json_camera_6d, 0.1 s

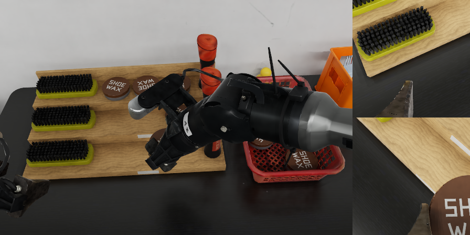R -15 46 533, -36 27 89, 68 -57 46, 66. L -247 95 471, 29 8 95, 91 28 -30, 81. Camera 569, -4 -66 -75
{"right": {"position": [-0.015, 0.046, 0.533], "rotation": [-0.634, -0.773, -0.021, 0.682, -0.572, 0.456], "gripper": 0.066}, "left": {"position": [-0.247, 0.095, 0.471], "rotation": [0.294, -0.956, -0.015, 0.910, 0.284, -0.301], "gripper": 0.081}}

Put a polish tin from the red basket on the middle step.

{"right": {"position": [-0.036, 0.032, 0.541], "rotation": [-0.672, -0.739, -0.050, 0.624, -0.602, 0.498], "gripper": 0.055}, "left": {"position": [-0.245, 0.097, 0.471], "rotation": [0.295, -0.956, -0.014, 0.908, 0.284, -0.306], "gripper": 0.082}}
